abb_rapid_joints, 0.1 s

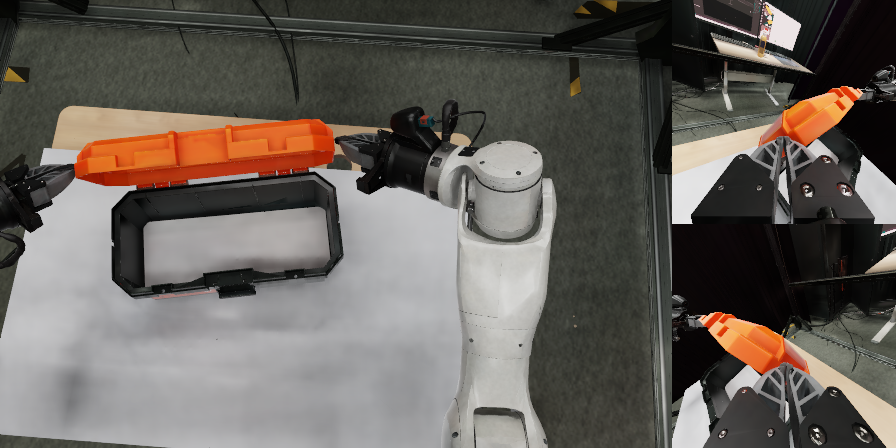R joints -67 -89 88 -88 -14 50 67, 514 9 259, 38 83 -41, 77 -53 -36, 0. L joints 100 -36 -111 -84 -42 34 -60, 439 382 260, 64 -64 -42, -54 -76 36, 0. Camera 155 -14 1053, 29 3 -96, 9 -100 0
T_ROB_R: MoveAbsJ [-66.9,-89.4,88.3,-87.5,-13.8,49.6,67.2], vmax, fine, tool0;
T_ROB_R: g_MoveTo 0.0;
T_ROB_L: MoveAbsJ [100.1,-36.3,-111.0,-83.5,-42.2,33.6,-60.3], vmax, fine, tool0;
T_ROB_L: g_MoveTo 0.0;

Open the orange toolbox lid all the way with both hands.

T_ROB_R: MoveAbsJ [-58.9,-90.6,86.9,-77.8,-14.1,53.0,67.6], vmax, fine, tool0;
T_ROB_L: MoveAbsJ [88.2,-34.3,-101.2,-77.1,-43.4,39.9,-60.2], vmax, fine, tool0;
